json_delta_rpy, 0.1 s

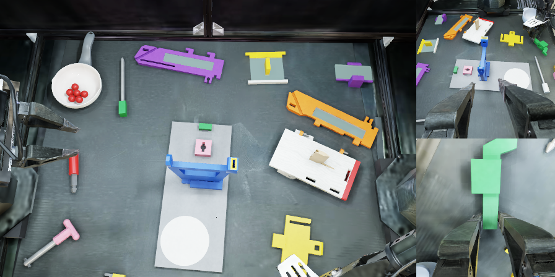R -202 -184 17, -13 21 -97, 82 57 1, 18. L 27 199 302, 8 -87 -49, -100 -9 -1, 29. Camera -173 -23 868, 35 2 -94, 2 -100 -1

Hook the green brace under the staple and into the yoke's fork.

{"right": {"position": {"x": -1.3, "y": -0.7, "z": 5.0}, "rotation": {"roll": 0.1, "pitch": 0.4, "yaw": 0.3}, "grip": 0.00}}
